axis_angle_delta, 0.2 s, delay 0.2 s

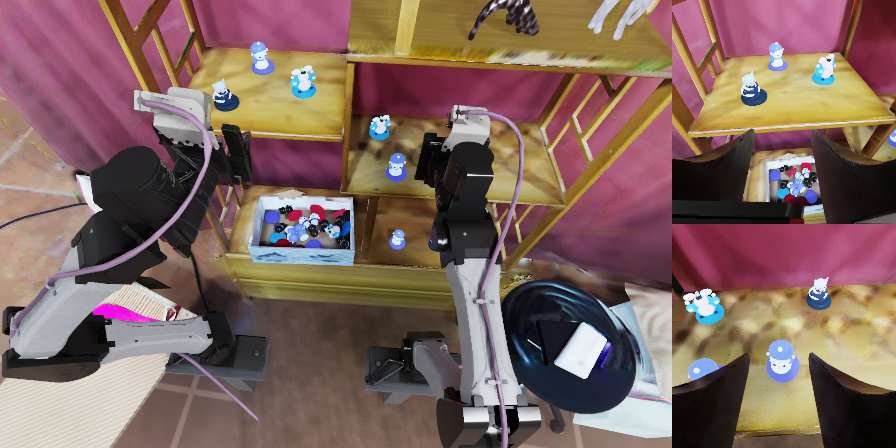R 325 -221 375, 99 -4 -14, -4 -100 1, 58. L 210 146 504, 99 -8 8, -8 -100 -1, 58. Camera -196 -47 900, 54 3 -84, 8 -100 1

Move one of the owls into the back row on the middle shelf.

right position: 2.0 0.0 -2.4; rotation: -0.18 0.97 0.17 0.5; gripper: 5.8
left position: 0.0 0.0 0.0; rotation: -0.61 -0.72 -0.32 0.1; gripper: 5.8
